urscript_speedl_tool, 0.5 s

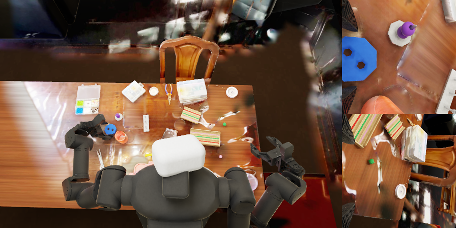R 457 1113 267, -30 58 76, 93 1 36, 92. L -408 1334 390, 43 87 26, 52 1 -86, 88. Camera 1345, -1 94 35, 100 1 0

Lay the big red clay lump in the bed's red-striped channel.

speedl(in_tool([0.000, 0.000, 0.000, 0.00, 0.00, 0.00]), a=5) # right
rq_move(0) # right
speedl(in_tool([0.047, -0.001, -0.082, 0.01, 0.00, 0.00]), a=5) # left
rq_move(11) # left
